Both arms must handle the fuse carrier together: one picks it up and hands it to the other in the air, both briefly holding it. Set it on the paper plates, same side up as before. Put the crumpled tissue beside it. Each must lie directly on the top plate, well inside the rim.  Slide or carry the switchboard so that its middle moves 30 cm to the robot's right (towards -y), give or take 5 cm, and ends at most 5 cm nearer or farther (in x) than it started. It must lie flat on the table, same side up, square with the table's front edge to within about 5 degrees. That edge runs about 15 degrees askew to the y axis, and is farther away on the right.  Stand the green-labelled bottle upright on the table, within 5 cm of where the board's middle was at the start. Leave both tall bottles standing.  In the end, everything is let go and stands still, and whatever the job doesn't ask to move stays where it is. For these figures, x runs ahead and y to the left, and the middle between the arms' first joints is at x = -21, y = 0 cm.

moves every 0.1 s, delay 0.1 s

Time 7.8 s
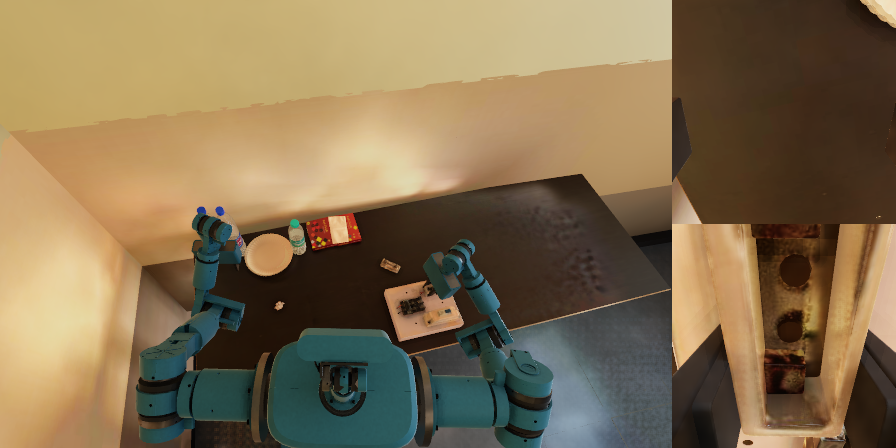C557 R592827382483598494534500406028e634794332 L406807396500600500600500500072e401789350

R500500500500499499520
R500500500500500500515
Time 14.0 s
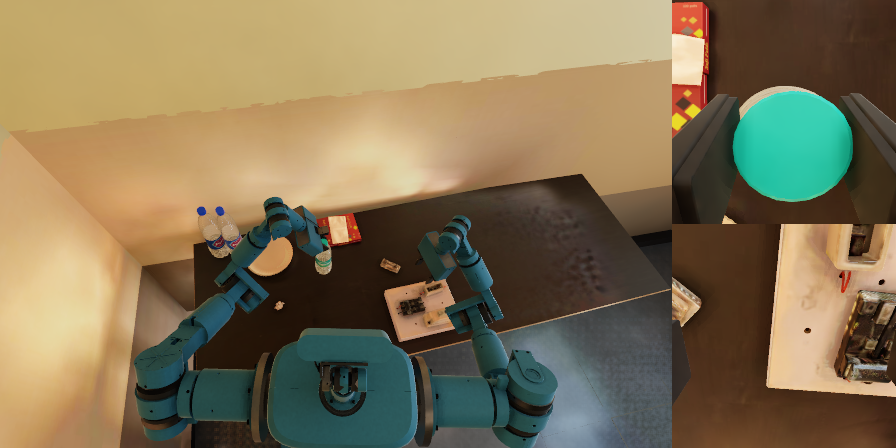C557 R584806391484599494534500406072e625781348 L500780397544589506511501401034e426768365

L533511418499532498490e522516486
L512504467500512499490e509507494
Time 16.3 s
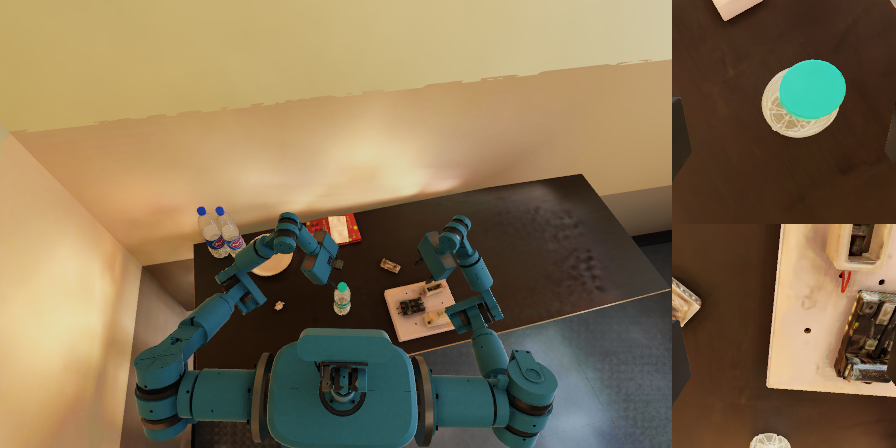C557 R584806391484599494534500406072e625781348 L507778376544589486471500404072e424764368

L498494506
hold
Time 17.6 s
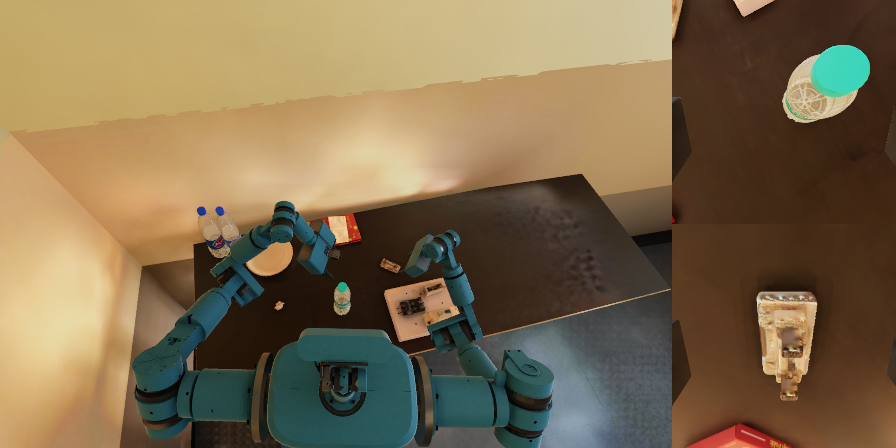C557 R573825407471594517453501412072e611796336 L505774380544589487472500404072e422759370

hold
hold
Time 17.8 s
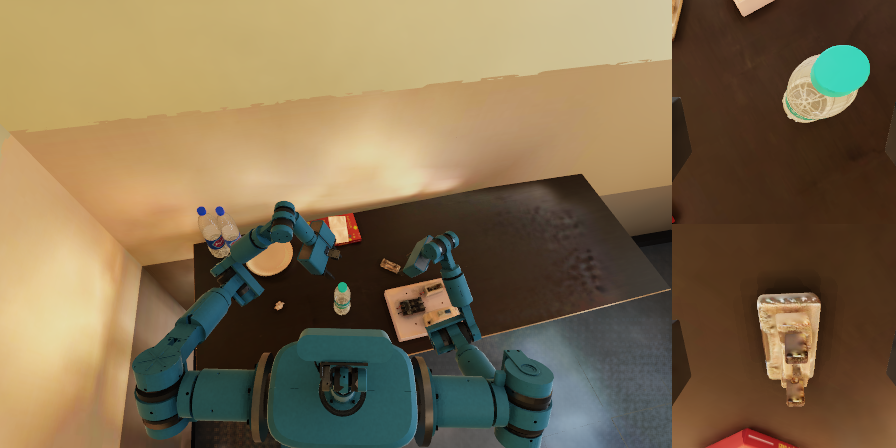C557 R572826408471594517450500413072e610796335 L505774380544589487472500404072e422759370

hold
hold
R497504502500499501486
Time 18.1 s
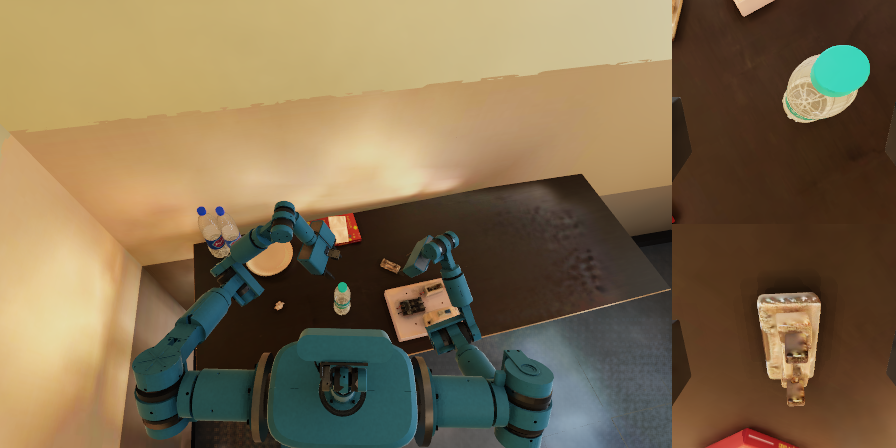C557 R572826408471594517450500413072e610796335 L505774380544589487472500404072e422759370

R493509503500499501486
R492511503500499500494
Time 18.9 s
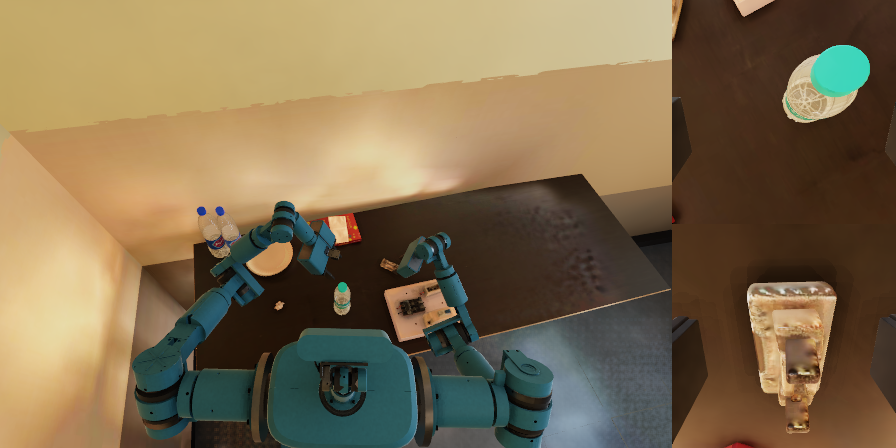C557 R567833411469594516452500412059e608797334 L505774380544589487472500404072e422759370

R496513502e505501498
R497513501
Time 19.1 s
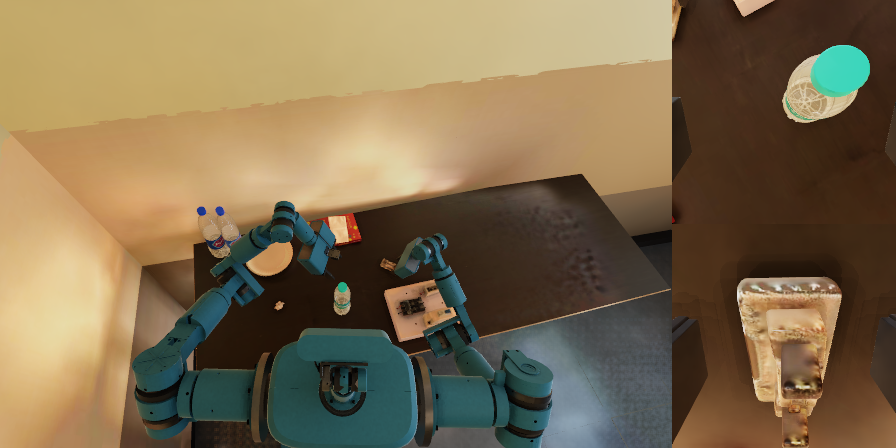C557 R566836411469594517453500412059e608797334 L505774380544589487472500404072e422759370

R497509501
R499504500500499500460
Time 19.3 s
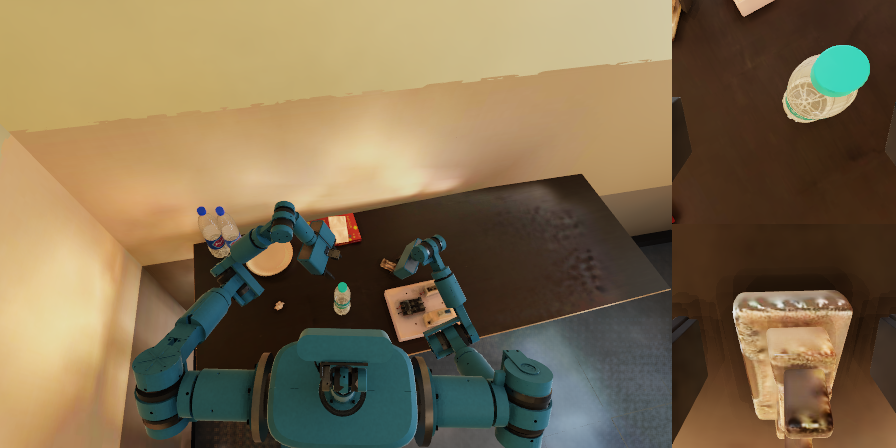C557 R565838412469594516452500412059e608798334 L505774380544589487472500404072e422759370

R500501500500500500460
R500500500500500500460
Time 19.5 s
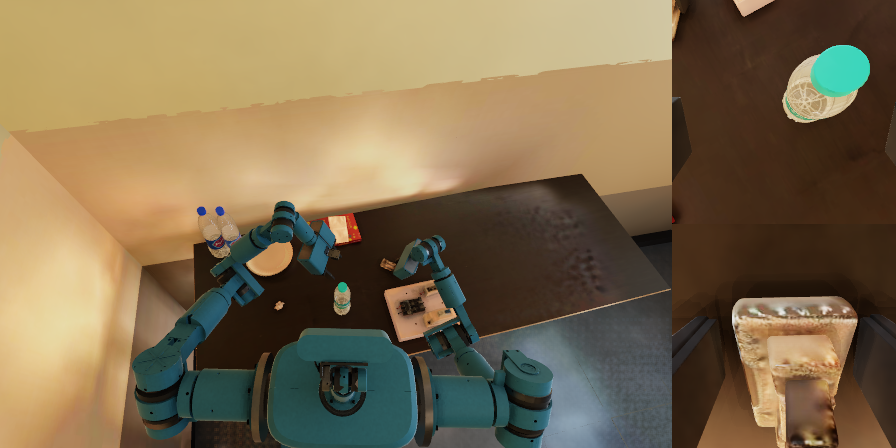C557 R565839412469594516453500412041e608798333 L505774380544589487472500404072e422759370

R500500500500500500465
R500500500500500500465
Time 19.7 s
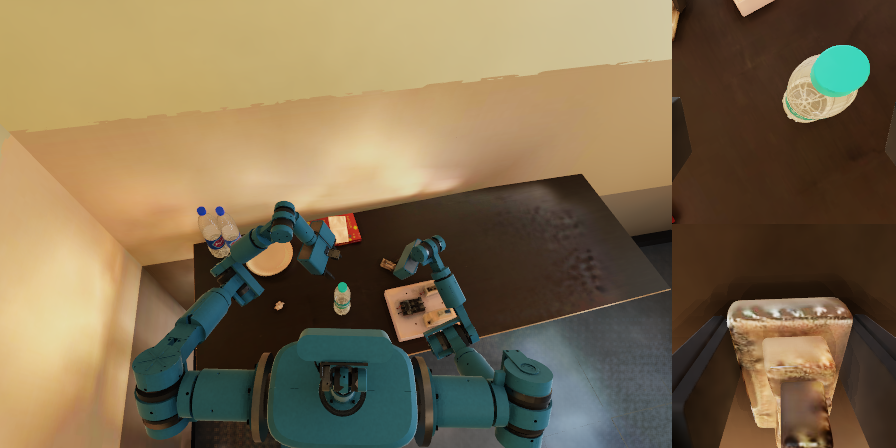C557 R565839412469594516453500412036e608798333 L505774380544589487472500404072e422759370

R500500500500500500465
R495481499500498500490
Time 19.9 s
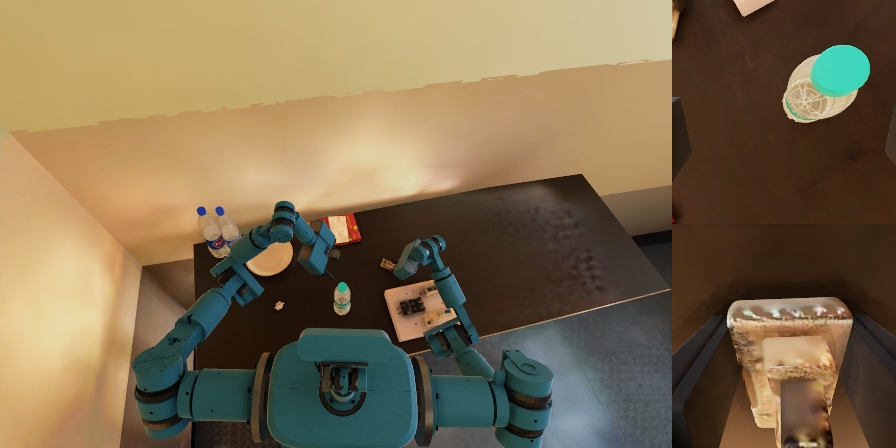C557 R565839412469594516453500412036e608798334 L505774380544589487472500404072e422759370

R489463497500496500490
R476463496501492500490
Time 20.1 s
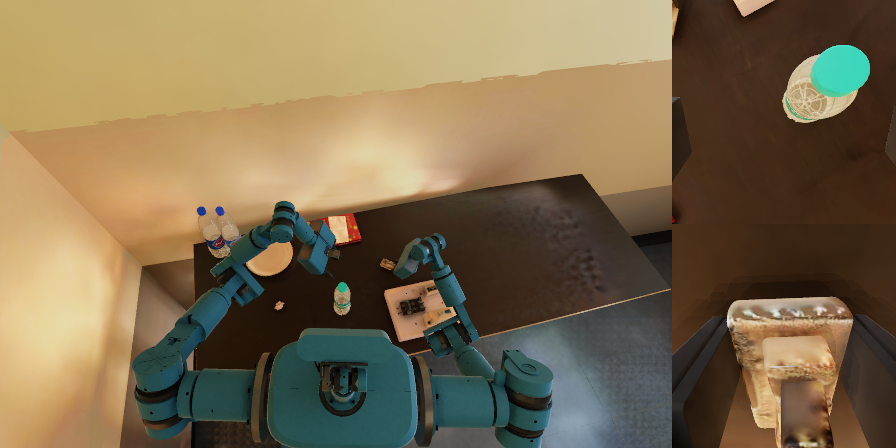C557 R564834411469594515454500411036e607796335 L505774380544589487472500404072e422759370

R465471493501487500490
R462474491501486500490e488483517
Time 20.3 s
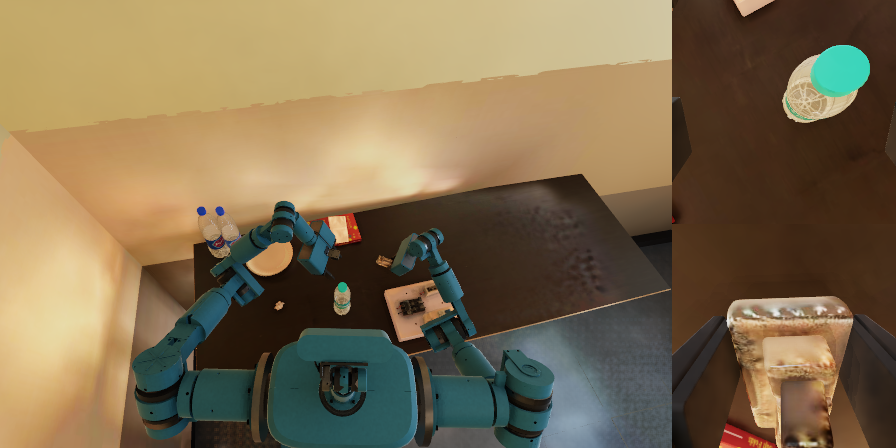C557 R558827410468594514461500408036e605793339 L505774380544589487472500404072e422759370

R462474491500486500490e489481518
R463474491500486500490
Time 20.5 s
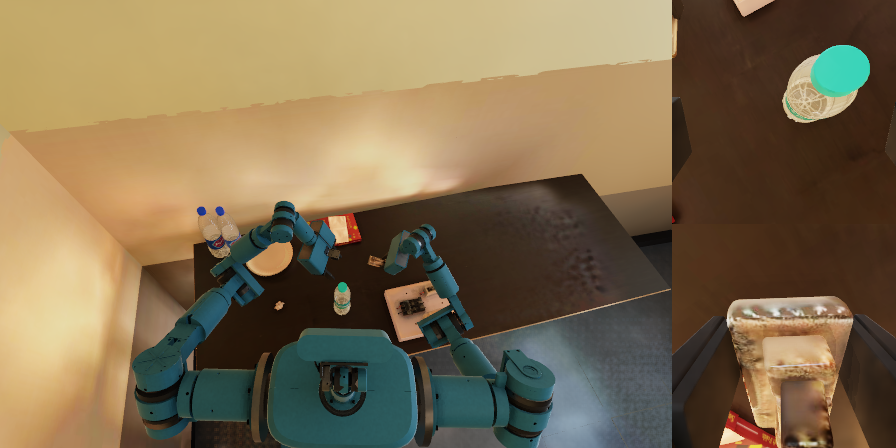C557 R550821408467594510471500404036e602789343 L505774380544589487472500404072e422759370

R462473491501486500490
R462474491501486500490
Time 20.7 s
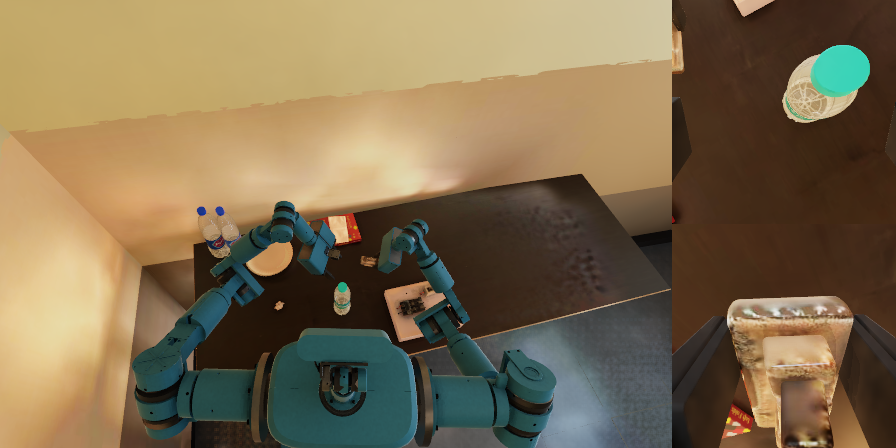C557 R542816406466594507482500402036e598785346 L505774380544589487472500404072e422759370

R462474491500486500490e484473518
R478484495500492500490e494482512
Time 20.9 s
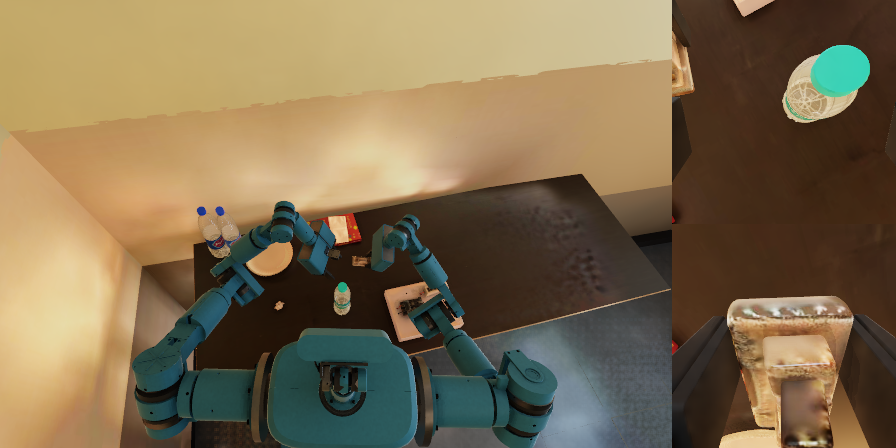C557 R533810404465594503493500400036e594781349 L505774380544589487472500404072e422759370

R496495501
hold
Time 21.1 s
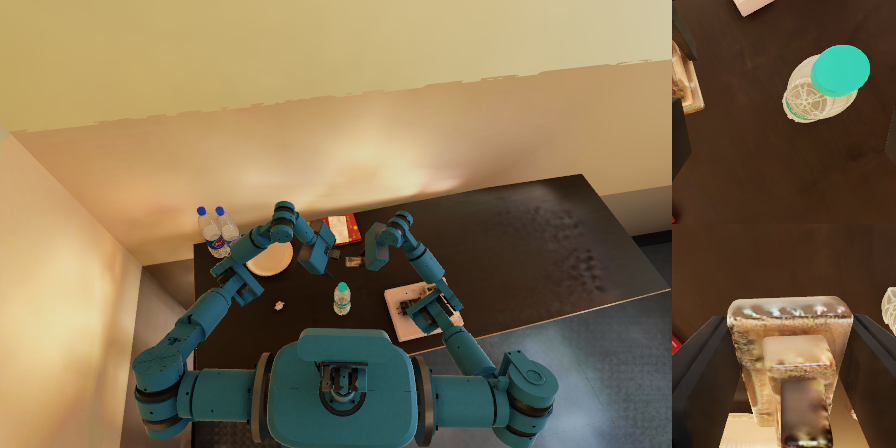C557 R529808403465594501498500400036e592777352 L505774380544589487472500404072e422759370

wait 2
L504505507499498500500e502501499
L513519525499491500500e507505497
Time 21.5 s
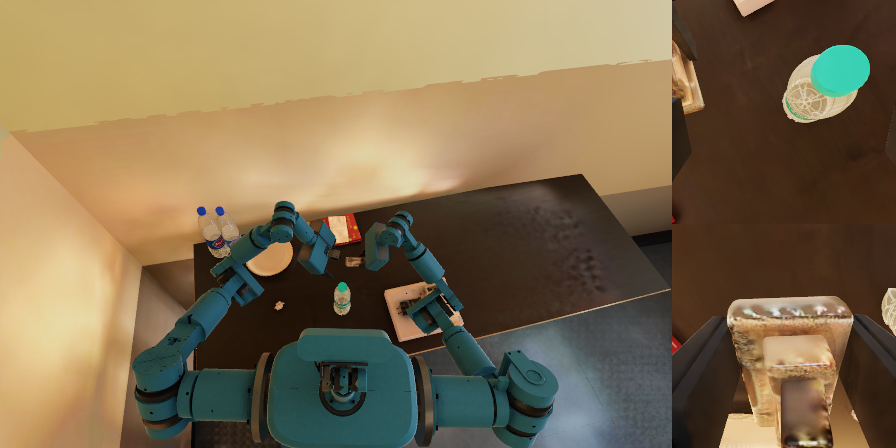C557 R529808403465594501498500400036e592777352 L505775381544589487472500404072e422759370

L519536543499485502500e511509495
L517548551500484504500e514510494
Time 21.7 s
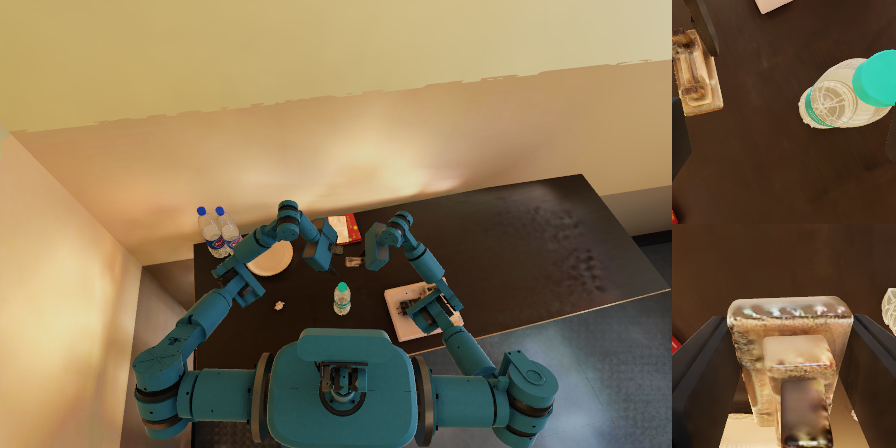C557 R529808403465594501498500400036e592777352 L509780388545589491481500402072e423760369

L510547545501486504500e513510494
L504534528501491503500e508507495
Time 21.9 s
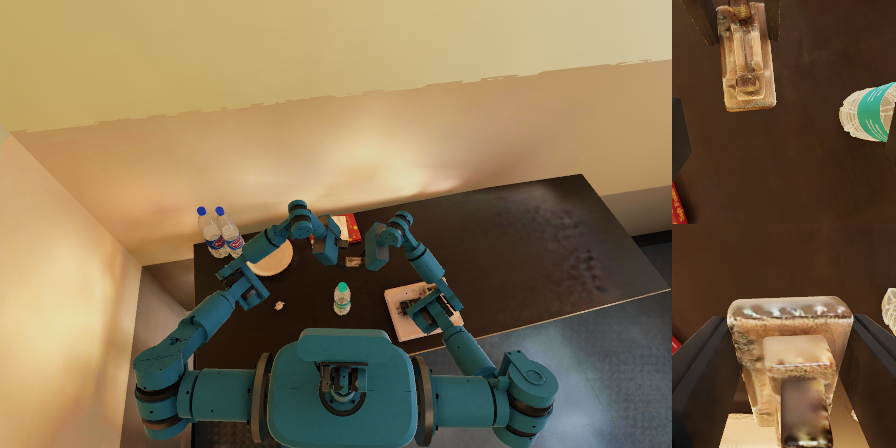C557 R529808403465594501498500400036e592777352 L512790399543590497493500400072e426762368

L501513509500497501500e504502498
L500503501
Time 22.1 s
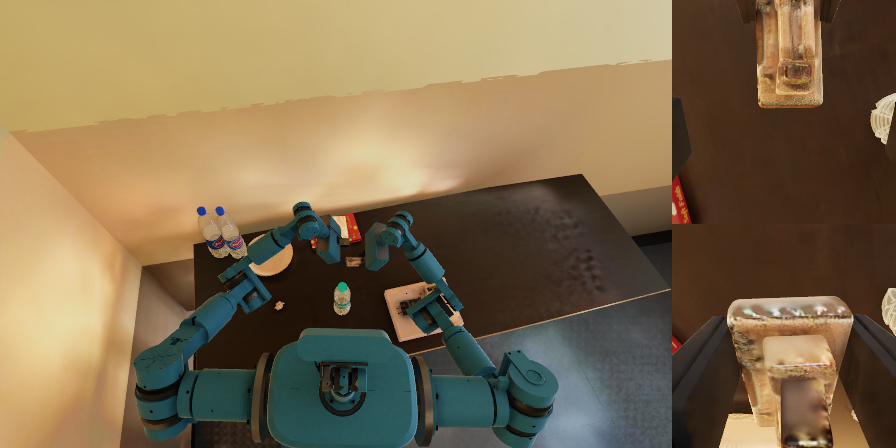C557 R529808403465594501498500400036e592777352 L513796403542591499498500400072e427764367

hold
hold
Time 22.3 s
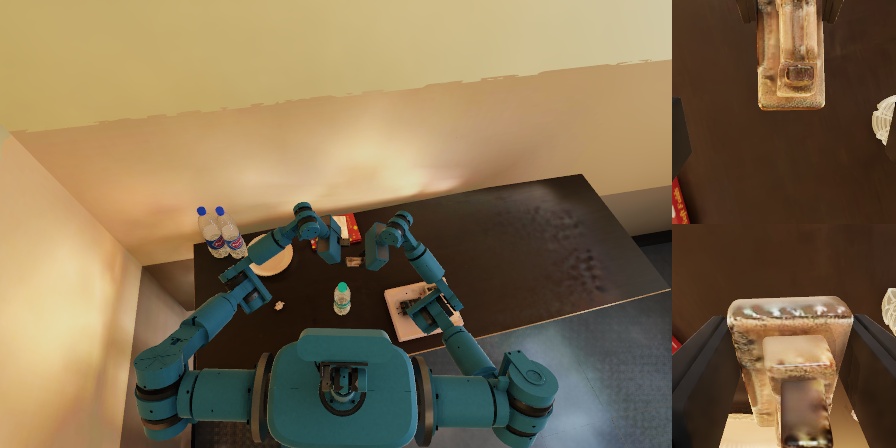C557 R529808403465594501498500400036e592777352 L513797403542591499498500400072e428764367

hold
L503505500500500501484
L506510500500500501484
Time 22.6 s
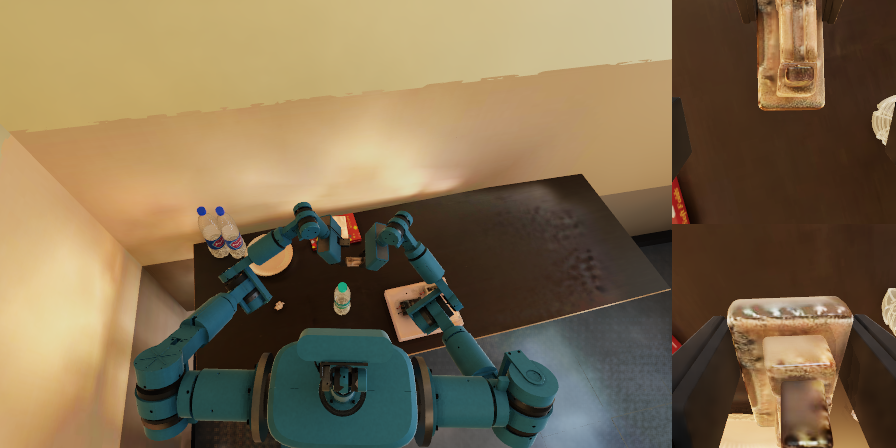C557 R529808403465594501498500400036e592777352 L513797404542591499498500400068e428764367

L507511499500500500492
Re509497504 L507512498e497499501
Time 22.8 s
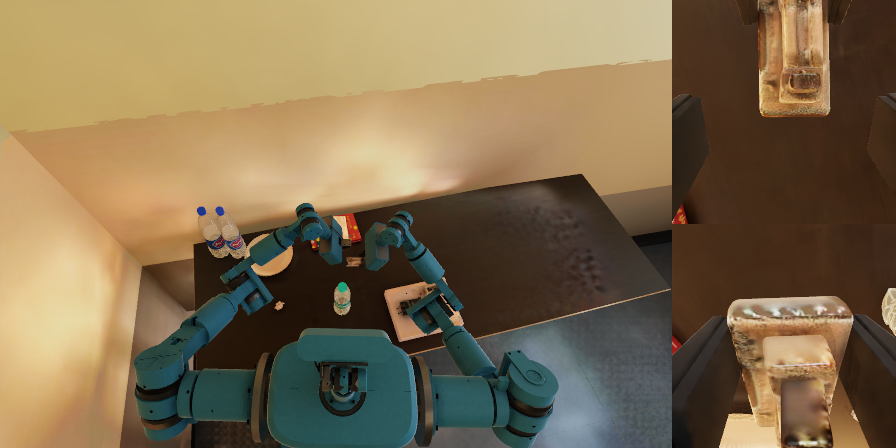C557 R529808403465594501498500400036e593777352 L515799404541591499498500400058e429764367

Re511496504 L506511498e496497502
R502500501 L504511500
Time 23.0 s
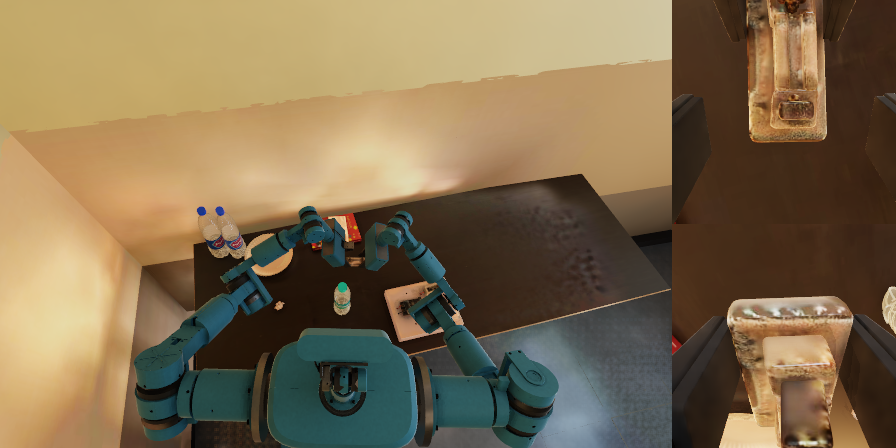C557 R529808403465594501497500400036e594777352 L517801403542591499497500400057e429765367

L506512500
L506513500
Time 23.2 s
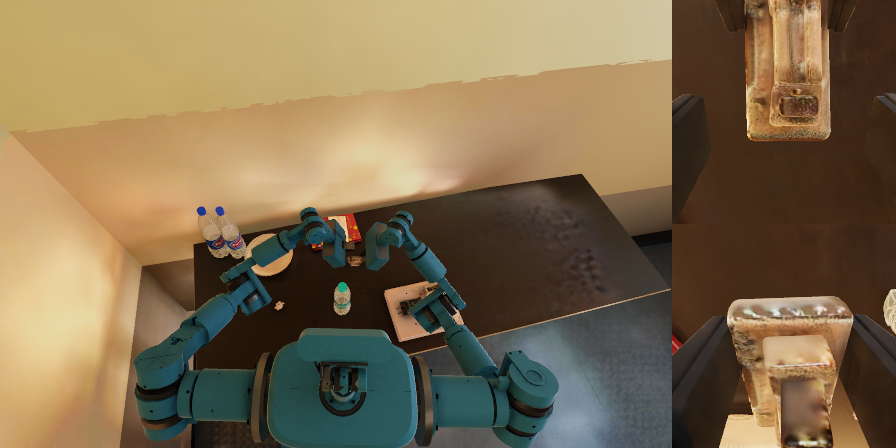C557 R530808403466594501497500400036e595776353 L518804403542591500498500400057e428765367

L506513499
Re509496504 L505510499
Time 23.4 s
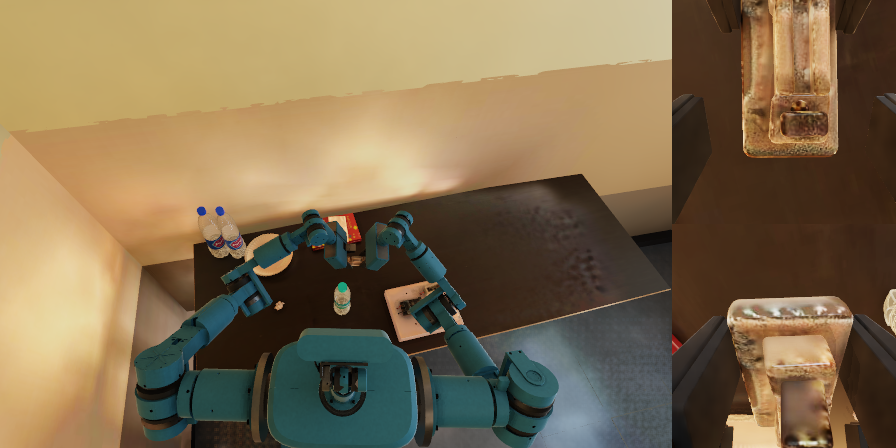C557 R530808403466594501497500400036e595776353 L519806403542591500498500400057e429766366

Re508497503 L502506500500500501460
R502500501 L500502500500500500460
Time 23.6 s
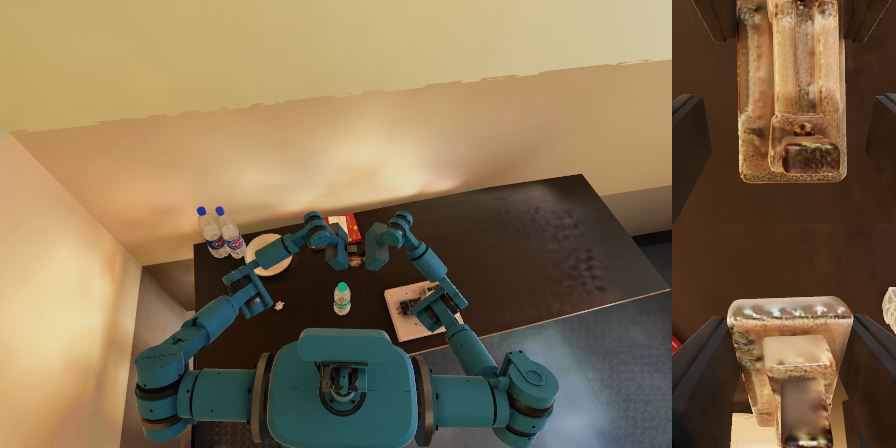C557 R529808403465594501497500400036e596776353 L520808403541591499498500400051e430766365

L500500500500500500460
L500500500500500500466
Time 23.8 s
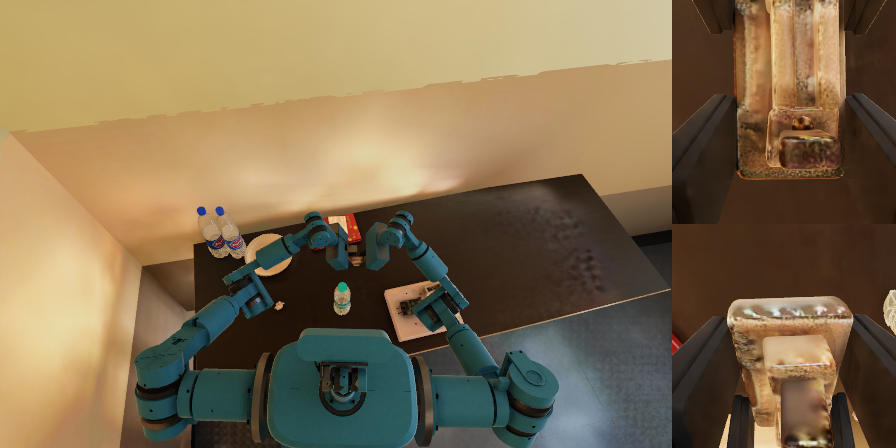C557 R530808403465594501498501400036e596775353 L520809403541591500498501400035e430766365

L500500500500500500466
L500500500500500500466
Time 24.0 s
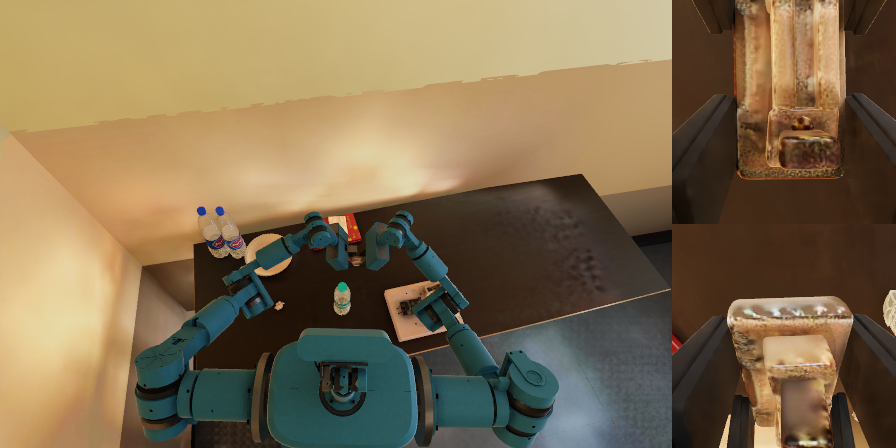C557 R530808403466594501497500400036e596775353 L520809403541591500498501400035e430767365

hold
hold
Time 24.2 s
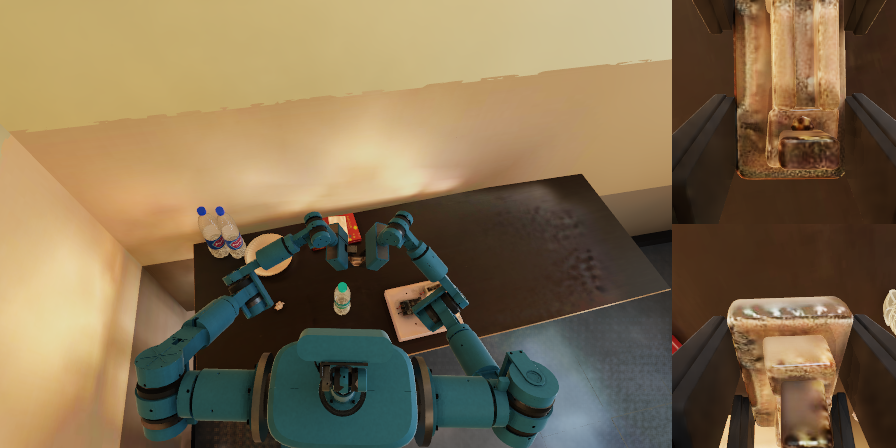C557 R530808403466594501497500400036e596775353 L520809403541591500498501400035e430767365

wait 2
R500500500500500500519
R500500500500500500519
R500500500500500500514
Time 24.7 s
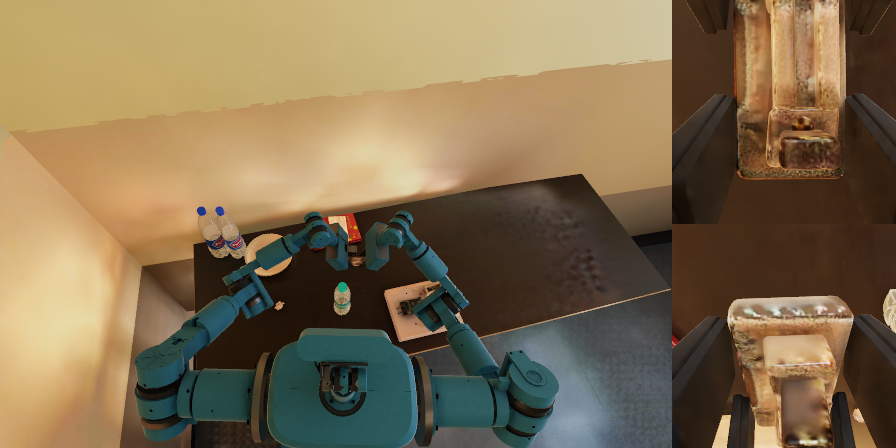C557 R530808403466594501497500400046e597775353 L520809403541591500498500400036e430767365

hold
hold
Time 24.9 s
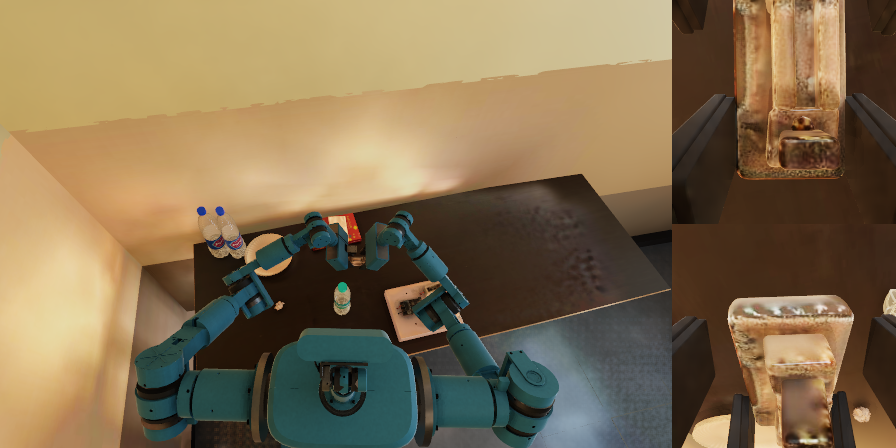C557 R530808403466594501497500400054e597775353 L520809403541591500498500400036e430767365

hold
R517482500500500500518 L487482500
R533464500500500500518 L473464499
